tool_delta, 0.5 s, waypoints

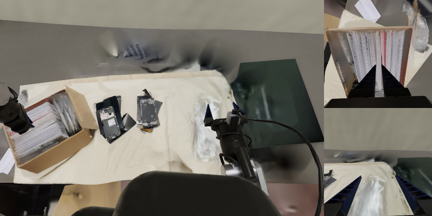R 244 761 282, -8 23 97, 100 -1 8, 103. L -530 773 201, -13 99 -8, -52 0 85, 18. Camera 871, 0 94 33, 100 0 0

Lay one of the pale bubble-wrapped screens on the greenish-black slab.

L523502373499500500482
